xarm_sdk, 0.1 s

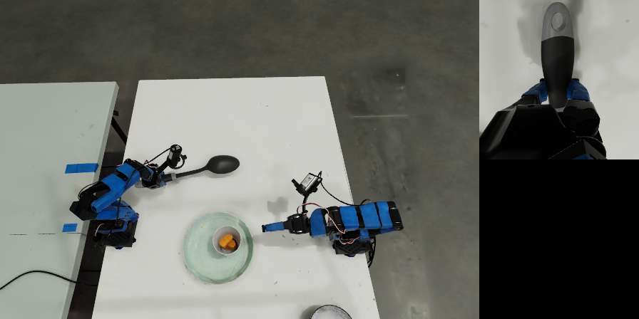R -16 -103 143, -6 91 -42, 24 -39 -89, 49. L 153 233 47, 21 -14 -97, 94 29 16, 28. Camera -198 -32 844, 47 2 -88, 4 -100 -1
right.set_servo_cartesian([-16.3, -102.8, 143.2, -115.1, -11.0, 9.2])
right.set_gripper_position(364)
left.set_servo_cartesian([153.0, 233.4, 46.9, 170.6, 11.1, 105.2])
left.set_gripper_position(212)

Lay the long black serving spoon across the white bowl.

right.set_servo_cartesian([-14.2, -105.8, 146.0, -113.6, -9.8, 8.3])
right.set_gripper_position(359)
left.set_servo_cartesian([154.9, 231.7, 57.0, 170.5, 11.2, 105.2])
left.set_gripper_position(0)
